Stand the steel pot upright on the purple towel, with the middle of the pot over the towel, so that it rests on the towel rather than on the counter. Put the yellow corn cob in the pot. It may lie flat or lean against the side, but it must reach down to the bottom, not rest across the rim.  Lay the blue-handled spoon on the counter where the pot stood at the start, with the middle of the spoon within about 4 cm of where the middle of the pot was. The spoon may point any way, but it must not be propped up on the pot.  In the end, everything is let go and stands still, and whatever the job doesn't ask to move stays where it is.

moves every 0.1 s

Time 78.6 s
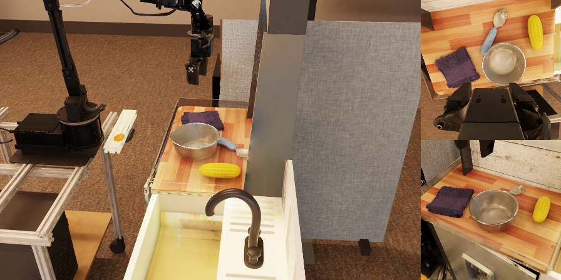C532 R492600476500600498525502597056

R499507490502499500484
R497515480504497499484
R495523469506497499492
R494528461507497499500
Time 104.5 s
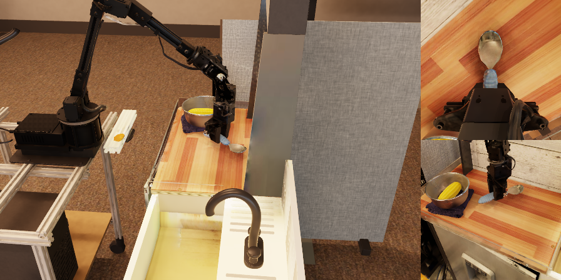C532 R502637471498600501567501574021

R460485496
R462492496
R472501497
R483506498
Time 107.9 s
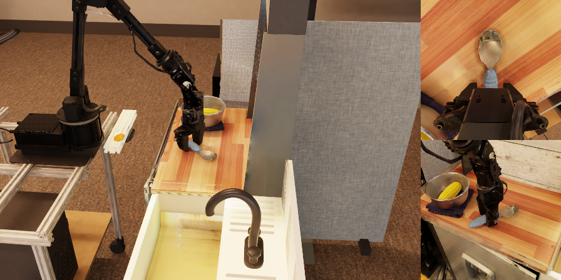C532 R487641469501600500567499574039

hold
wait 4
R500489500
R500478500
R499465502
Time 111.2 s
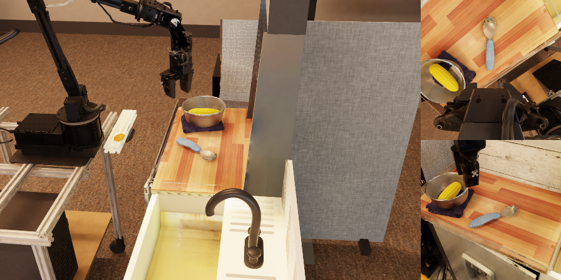C532 R480608474499600501567500574039

hold
hold
hold
hold
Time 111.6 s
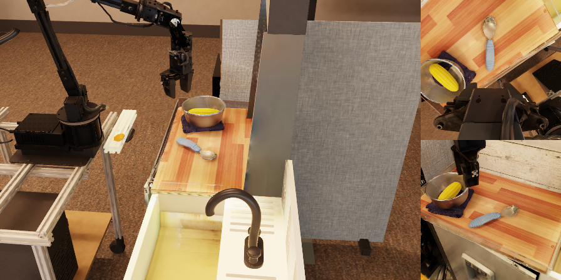C532 R480608474499600501567500574039

done
